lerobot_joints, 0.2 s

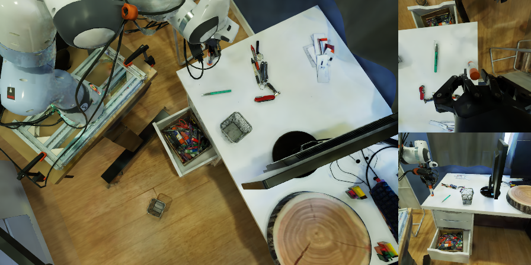R joints 40 30 22 -127 -25 153 23, 226 489 94, 0 0 -100, -87 50 0, 46. Camera 526 42 1038, -13 16 -98, 78 63 0
{"j1.pos": 40.5, "j2.pos": 29.8, "j3.pos": 22.2, "j4.pos": -127.2, "j5.pos": -24.7, "j6.pos": 153.0, "j7.pos": 23.0, "grip.pos": 53}

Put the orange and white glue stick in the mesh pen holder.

{"j1.pos": 40.5, "j2.pos": 30.0, "j3.pos": 22.2, "j4.pos": -126.9, "j5.pos": -24.9, "j6.pos": 153.0, "j7.pos": 23.1, "grip.pos": 53}
